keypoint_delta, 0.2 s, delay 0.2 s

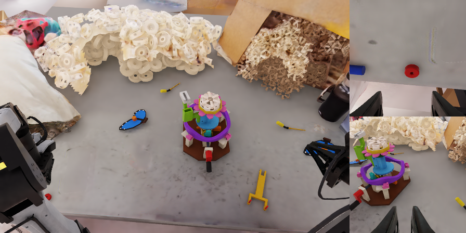R 359 525 316, -53 21 82, 84 5 53, 15. L -409 678 294, -4 97 -25, 100 5 2, 49. Camera 752, 0 78 62, 100 0 0

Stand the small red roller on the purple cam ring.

R500500500497499498504500503 L499515492506497496515502496
